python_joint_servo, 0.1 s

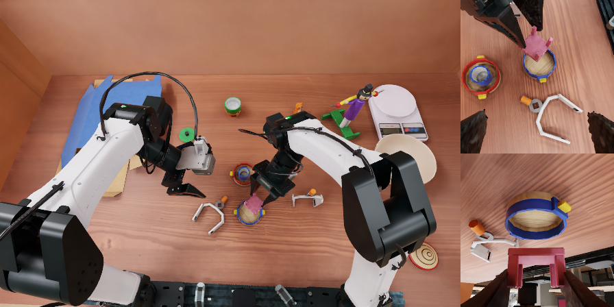R joints 25 116 81 -71 -35 64, 244 -36 89, -43 42 -80, -71 -71 1, 40. L joints -9 97 75 -75 42 93, 260 100 180, -18 -64 -75, -98 18 8, 78. Camera 49 6 752, 44 5 -90, 3 -100 -4
right.servo_j([0.440, 2.022, 1.406, -1.234, -0.603, 1.124])
right.gripper.move(0.040)
left.servo_j([-0.155, 1.687, 1.316, -1.310, 0.727, 1.620])
left.gripper.move(0.078)

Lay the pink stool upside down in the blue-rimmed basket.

right.servo_j([0.458, 2.052, 1.372, -1.191, -0.649, 1.119])
right.gripper.move(0.029)
left.servo_j([-0.113, 1.781, 1.406, -1.424, 0.778, 1.883])
